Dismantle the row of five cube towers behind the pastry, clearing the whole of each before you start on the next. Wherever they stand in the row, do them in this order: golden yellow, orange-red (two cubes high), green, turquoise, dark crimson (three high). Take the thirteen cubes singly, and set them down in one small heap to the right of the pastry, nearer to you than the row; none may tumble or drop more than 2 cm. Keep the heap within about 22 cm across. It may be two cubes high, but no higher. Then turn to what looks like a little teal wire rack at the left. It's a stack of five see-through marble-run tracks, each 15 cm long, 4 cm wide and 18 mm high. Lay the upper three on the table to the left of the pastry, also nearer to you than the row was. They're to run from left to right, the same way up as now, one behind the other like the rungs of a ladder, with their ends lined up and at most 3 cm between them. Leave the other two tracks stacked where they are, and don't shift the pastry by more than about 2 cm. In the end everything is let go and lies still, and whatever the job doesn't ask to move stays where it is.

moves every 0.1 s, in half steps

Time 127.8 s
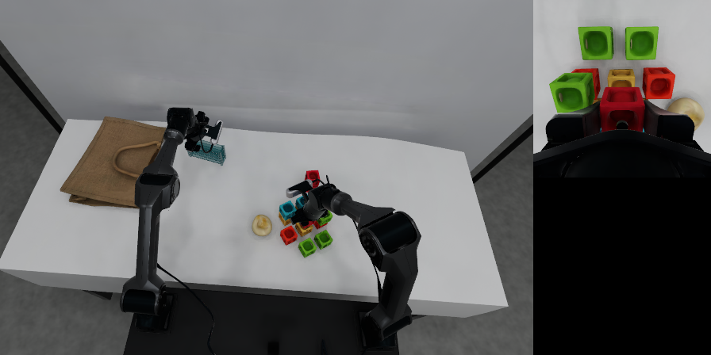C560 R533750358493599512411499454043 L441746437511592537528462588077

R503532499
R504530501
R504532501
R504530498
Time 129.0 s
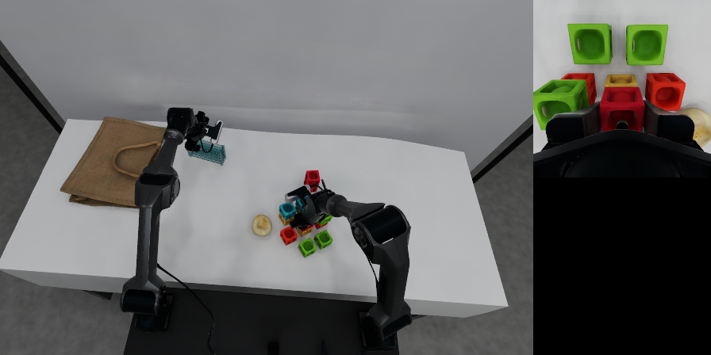C560 R533759359493599512411499454043 L441746437511592537528462588077

R504506498
R504504498
R503502499500500500514
R502502501500500500509
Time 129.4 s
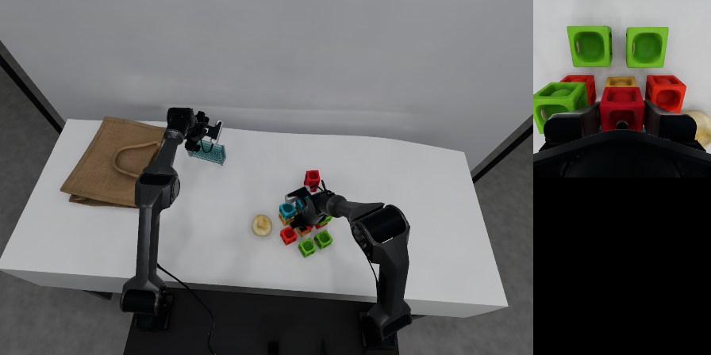C560 R533759358493599512411499454049 L441746437511592537528462588077

R502502501500500500505
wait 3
R500476500
R502450501
R505428518500506500505
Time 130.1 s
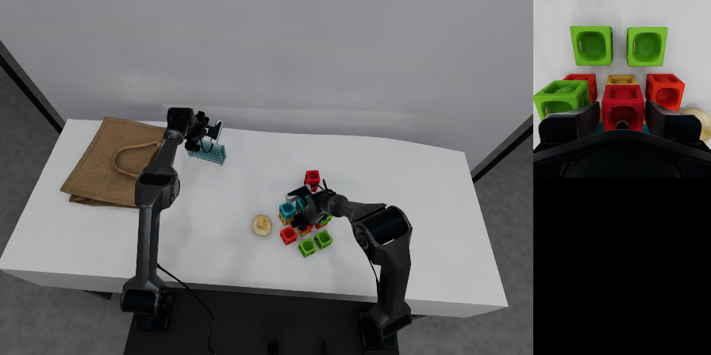C560 R534756358493599512411499454053 L441746437511592537528462588077

R508414536500510500505
R512424558500518500510
R516440570500522500508
R519458577500524500509
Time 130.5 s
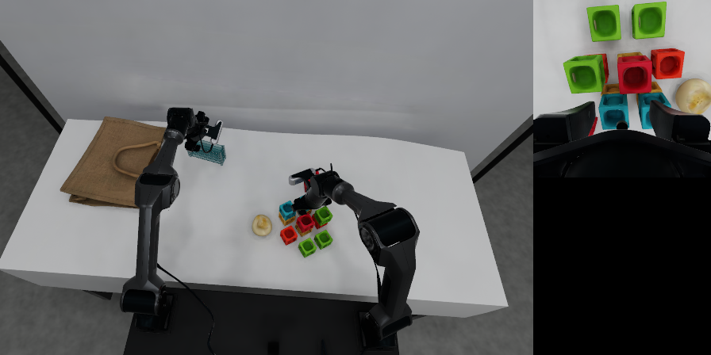C560 R535745368493599513408498462065 L441746437511592537528462588077

R522476576497526498506
R523488577497526498500
R523492577497528498500
R522494579497526498500
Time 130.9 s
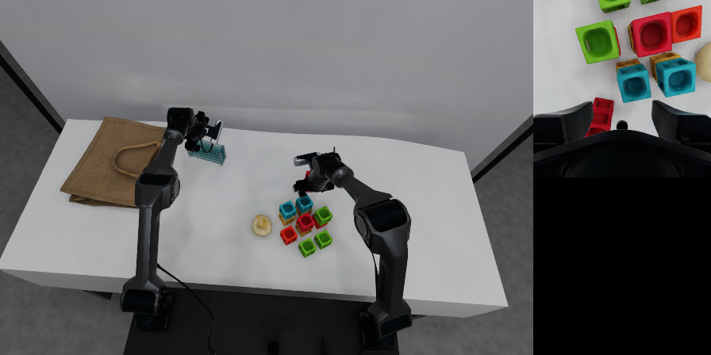C560 R538744382494599512403497476069 L441746437511592537528462588077

R522494579497526498500
R517494551497516498500
R516498544499512497500
R513500542499510497500
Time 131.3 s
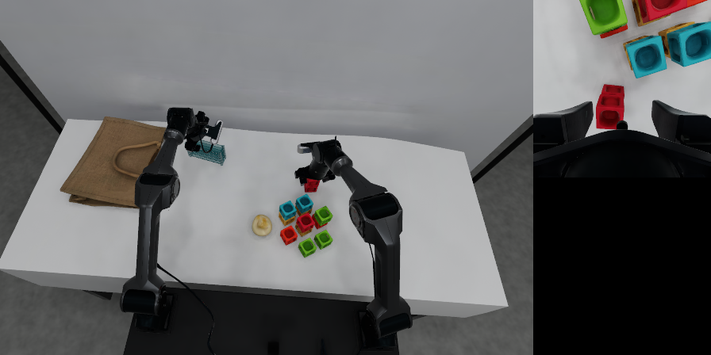C560 R540745392495599512401497484069 L441746437511592537528462588077

R513502546499510497500
R512498532499508497500
R511502524499506497500
R508506520
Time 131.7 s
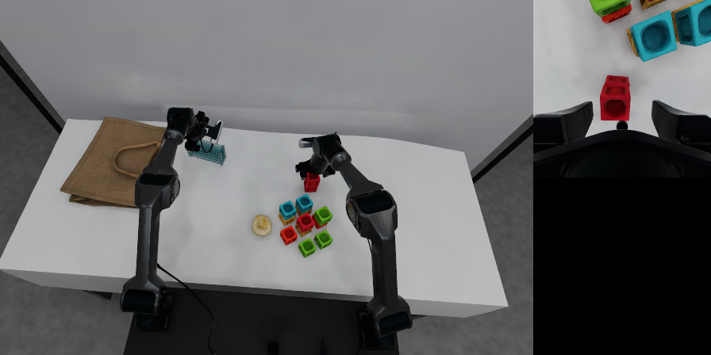C560 R541746397496599512401497488069 L441746437511592537528462588077

R508508520
R508506517
R509504515
R507502514
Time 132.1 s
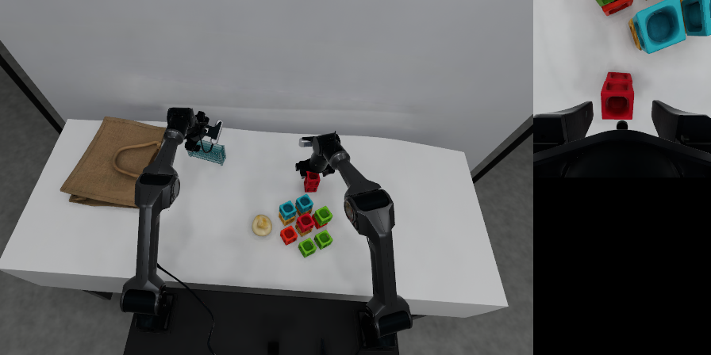C560 R541749400496599512401498489069 L441746437511592537528462588077

R507502514
R507500512
R506496509
R504494505
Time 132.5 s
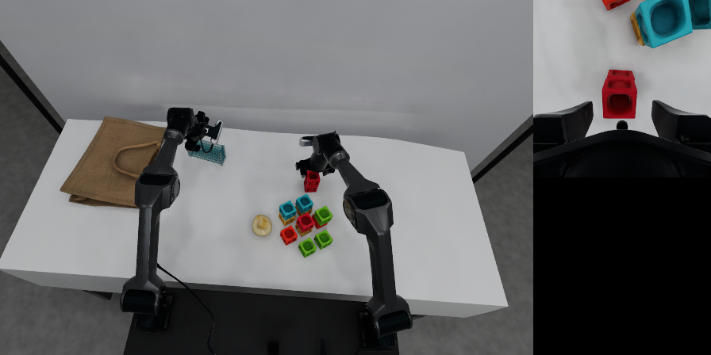C560 R542750401496599511401498489069 L441746437511592537528462588077

R503492502
R503492502
R503492502
R503490502
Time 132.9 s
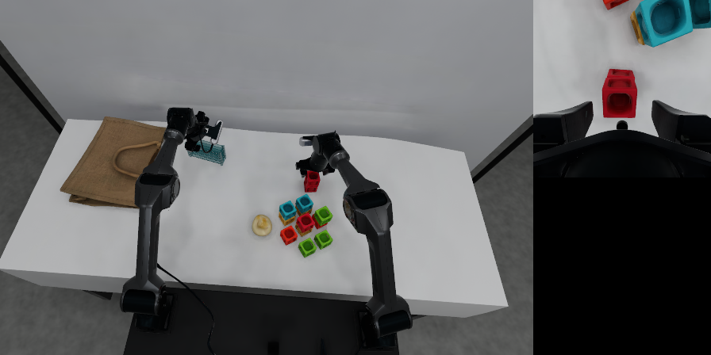C560 R542750402496599512401498489069 L441746437511592537528462588077

R503492502
R502496501
R502496501
hold
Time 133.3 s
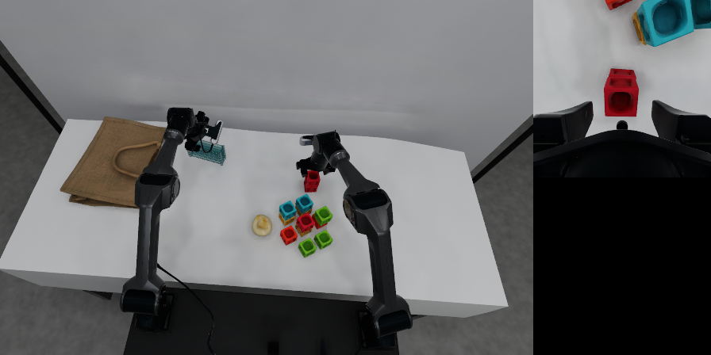C560 R542750402497599511401499489069 L441746437511592537528462588077

hold
R500514500497500501500
R500528500
R500536500496500499500
R500530500
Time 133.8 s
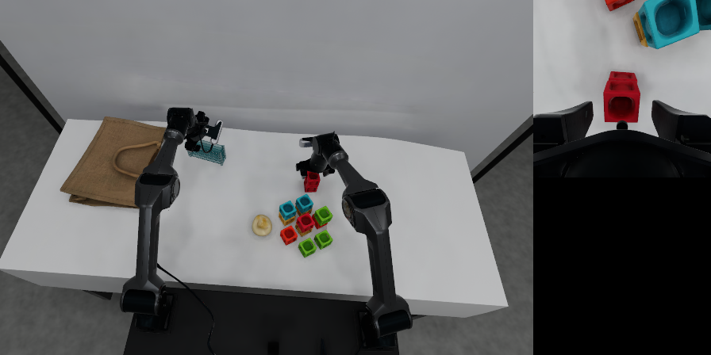C560 R543753401498600509401499489069 L441746437511592537528462588077

R499524502497500501500
R498520503
R498520503497500501500
R499522502
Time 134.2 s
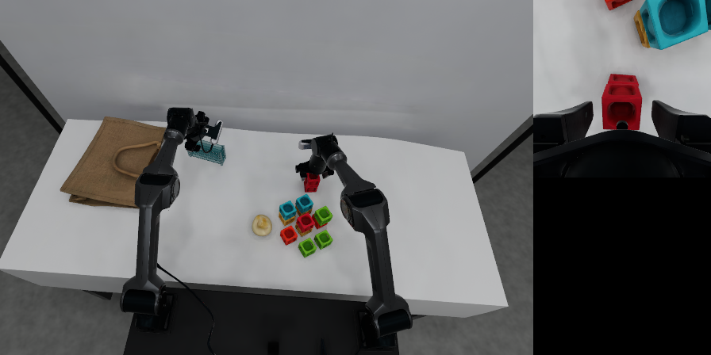C560 R543756402498600508401499489069 L441746437511592537528462588077

R499522502
R500520500
R500516500
R499508502
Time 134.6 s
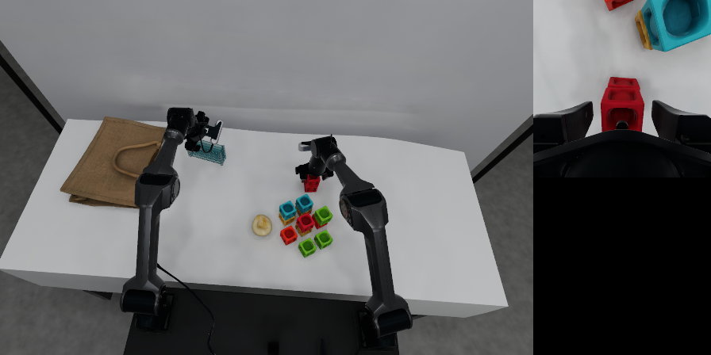C560 R543759401498600507401499489069 L441746437511592537528462588077

R498506503
R499506502
R498506503
R498506503
R497506501
